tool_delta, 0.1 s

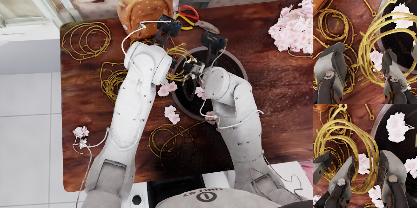R 118 784 274, -27 80 54, 89 42 -18, 34. L 30 771 304, 20 88 42, 89 1 -45, 50. Camera 930, 0 98 18, 100 0 0

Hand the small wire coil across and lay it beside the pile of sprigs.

R504512497501500498466 L497499473501500500501
